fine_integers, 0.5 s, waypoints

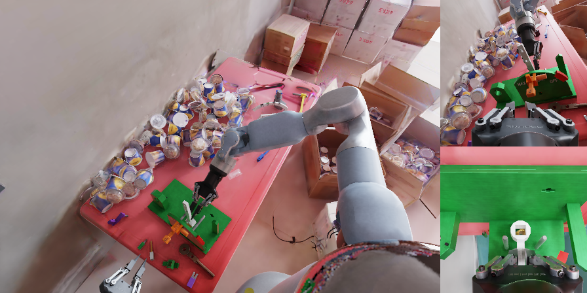R 414 -146 84, 2 88 -47, -100 2 1, 12. L 411 49 198, 29 -81 -51, -90 -6 -43, 19. Camera 149 61 906, 34 -50 -80, -82 -57 0
41363,-14636,8380,-15399,15762,9307,1244,41130,4879,19753,15864,-18868,13241,1854

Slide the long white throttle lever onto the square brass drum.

40944,-14580,8082,-15423,15760,9302,0,41129,4878,19750,15876,-18849,13234,1918
